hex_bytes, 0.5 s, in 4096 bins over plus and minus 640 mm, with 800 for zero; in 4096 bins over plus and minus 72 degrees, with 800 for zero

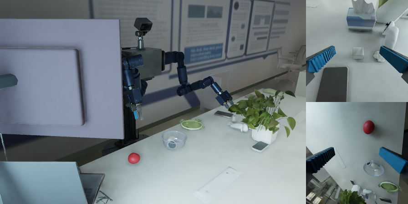R -80 511 1151, 24 93 -27, -35 35 87, 92. L 648 685 1699, 58 69 -43, -60 0 -80, 91. Base. Camera 783, 0 34 94, 100 0 0

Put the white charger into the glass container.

80080080080080080000F7F57FF8198098017FC278800800800
